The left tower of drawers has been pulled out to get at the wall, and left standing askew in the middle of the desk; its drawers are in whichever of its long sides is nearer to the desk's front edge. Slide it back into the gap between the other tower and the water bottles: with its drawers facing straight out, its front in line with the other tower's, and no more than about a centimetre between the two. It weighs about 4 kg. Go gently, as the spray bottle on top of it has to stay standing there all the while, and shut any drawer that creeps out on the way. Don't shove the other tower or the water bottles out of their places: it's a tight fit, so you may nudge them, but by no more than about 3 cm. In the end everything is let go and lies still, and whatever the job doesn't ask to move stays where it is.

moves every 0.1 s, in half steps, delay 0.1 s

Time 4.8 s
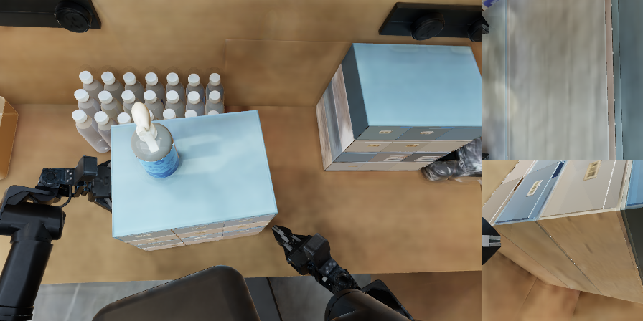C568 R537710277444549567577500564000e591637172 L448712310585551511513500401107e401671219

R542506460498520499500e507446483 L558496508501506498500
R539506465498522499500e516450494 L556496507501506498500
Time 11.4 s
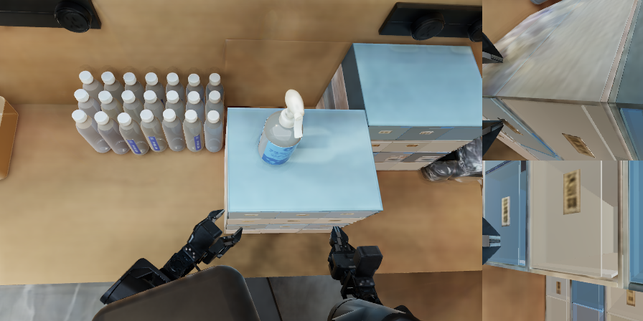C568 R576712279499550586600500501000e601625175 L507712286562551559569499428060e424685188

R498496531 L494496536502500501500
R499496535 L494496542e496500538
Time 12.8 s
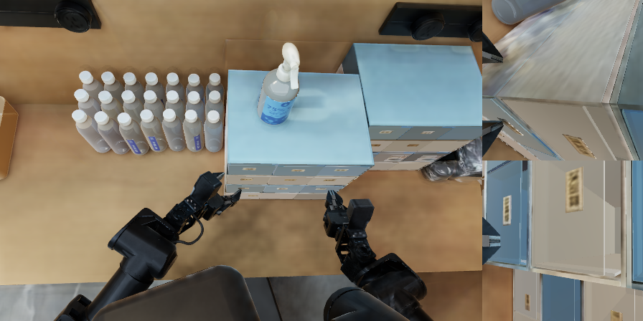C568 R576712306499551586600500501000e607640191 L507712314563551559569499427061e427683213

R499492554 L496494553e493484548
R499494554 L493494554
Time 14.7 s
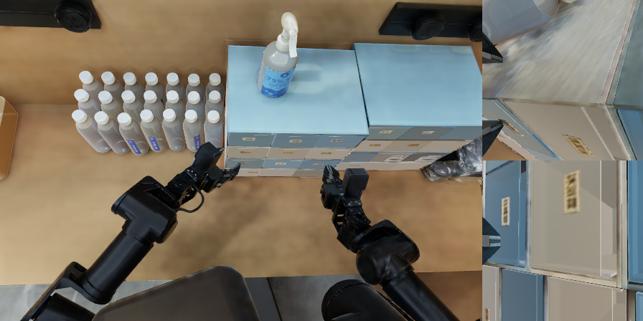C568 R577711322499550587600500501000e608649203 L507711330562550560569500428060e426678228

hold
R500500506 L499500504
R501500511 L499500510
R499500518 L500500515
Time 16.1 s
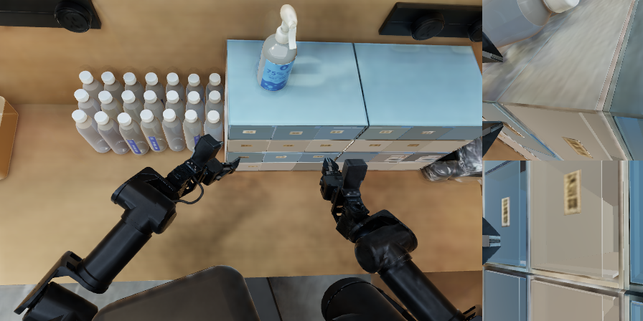C568 R577711328499549587600500501000e609651207 L507711335562550560569500428062e425675233

R500502492e500498494
R498506493
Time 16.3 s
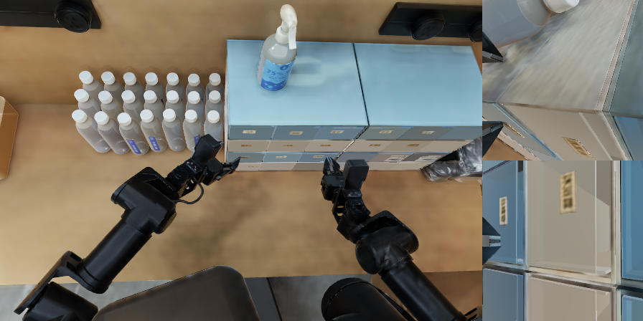C568 R577710328499549587600500501000e609651207 L507711335562550560569500428062e425675233

R498506493
R499506483 L494500492
R498506470 L486500484
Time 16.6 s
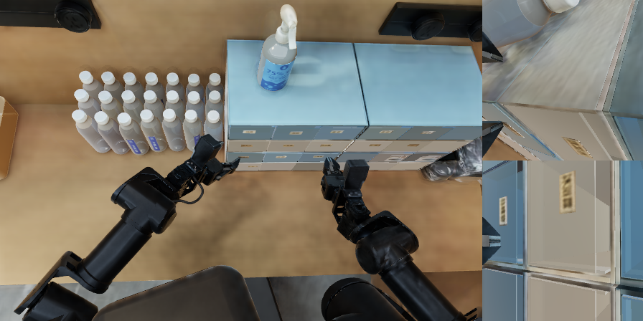C568 R577710327499549587600500501000e609651206 L506711335562550560569500428061e424675233

R499504450498500499530 L472500465500500500504
R500500434498500499530 L467502447
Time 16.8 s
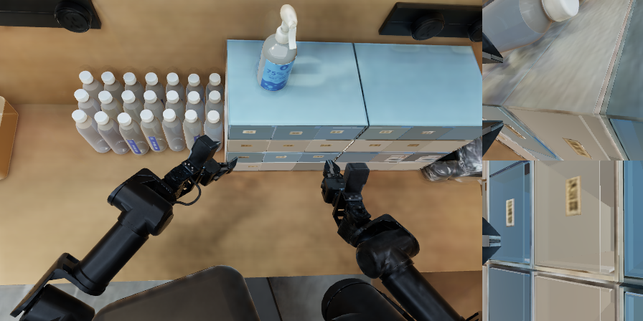C568 R577710324499548588600499501006e608649202 L503709333561549562570502429060e421675230

R499496415496500501540 L460498429496504499537e437502451
R500490402496500501540 L454490419496504499534e431500443
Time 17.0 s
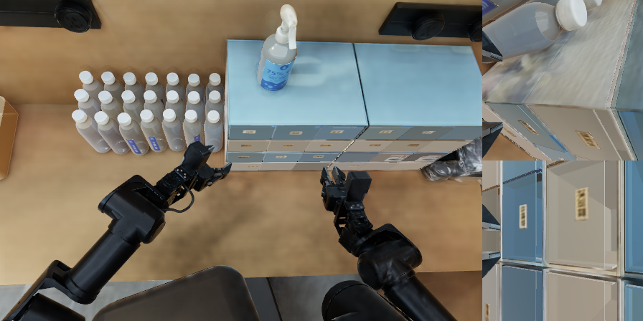C568 R577709317499548587600500501034e608645197 L498708327562549561570501429073e416676226

R503488409496502499540e480448422 L456488427498502501533
R504490418496502499540e478452431 L466488435496502499516
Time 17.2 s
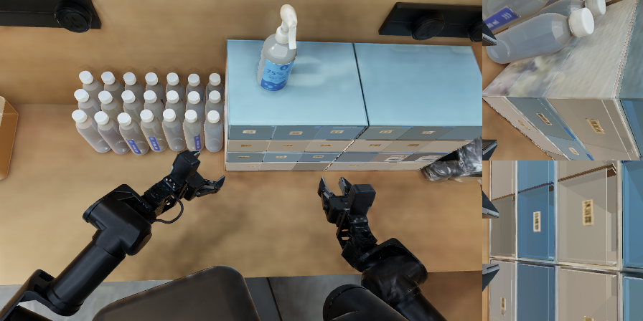C568 R577707308500549587600499501063e606641190 L493706321561550561570502429099e410675221

R502490442498500501540 L479490450497502497507
R502494457496500501530 L486496463
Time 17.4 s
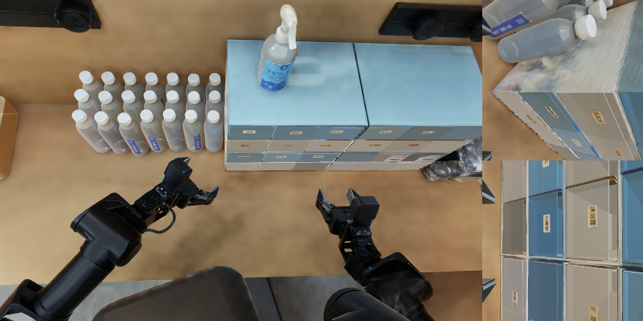C568 R577705302499549587600500501090e605637185 L489704317562549561570501429107e406675217

R500498477498500499516 L499502475
R501500490498500499505 L504506485
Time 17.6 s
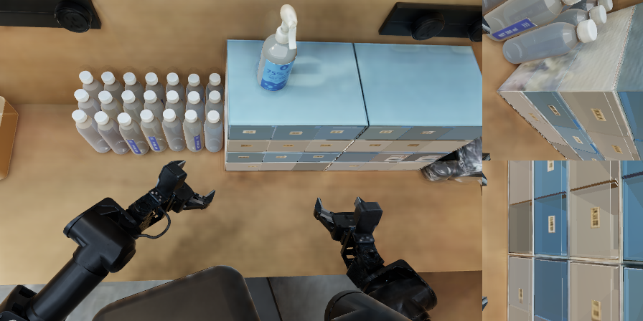C568 R577704300500549587600499501106e604635183 L488704315562549561570501429107e405675215

R499504496 L507508490
R499504496 L507508490
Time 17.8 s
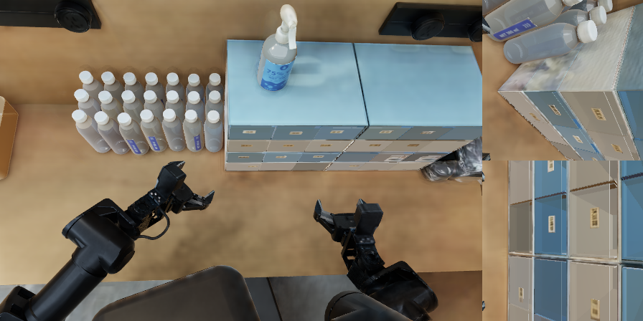C568 R577704300500549587600499501106e604634182 L488704315562549561570501429107e405675215

R497504495 L510508488
R497504495 L507506491
R499504498 L505502495
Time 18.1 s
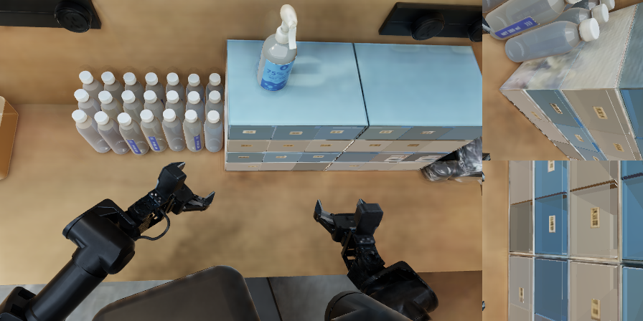C568 R577704300499549587600499501106e604634182 L489705314562550561570500428107e405675215

L503500497
hold
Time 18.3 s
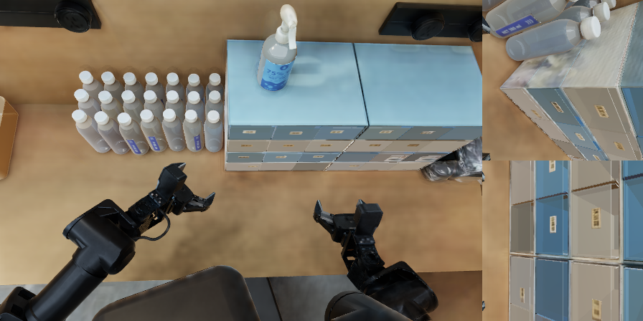C568 R577705300499550587600499501106e604634182 L489705314562550560570500428107e405675215

hold
hold
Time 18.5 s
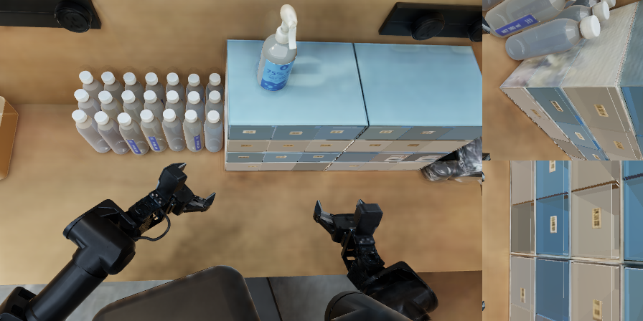C568 R577705300499550587600499501106e604634182 L489705314562550560570500428107e405675215

hold
hold
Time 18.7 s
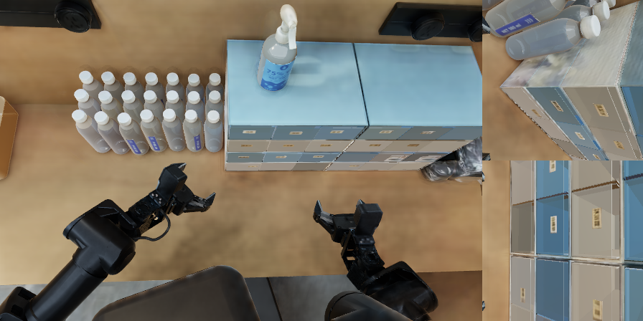C568 R577705300499550587600499501106e604634182 L489705314562550560570500428107e405675215

hold
hold
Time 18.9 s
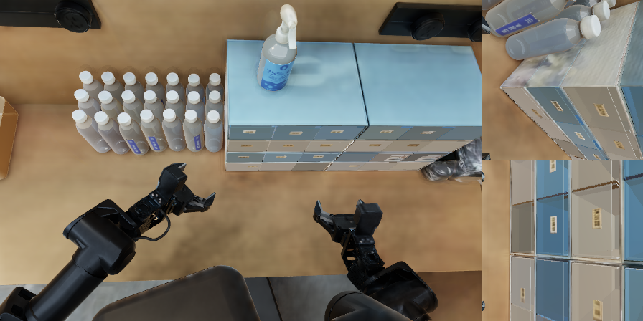C568 R577705300499550587600499501106e604634182 L489705314562550560570500428107e405675215

hold
hold
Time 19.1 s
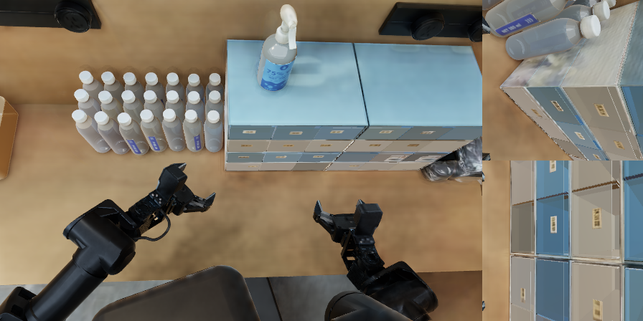C568 R577705300499550587600499501106e604634182 L489705314562550560570500428107e405675215

hold
hold
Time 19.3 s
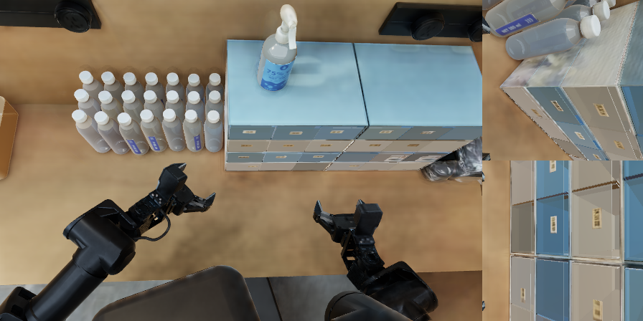C568 R577705300499550587600499501106e604634182 L489705314562550560570500428107e405675215

done
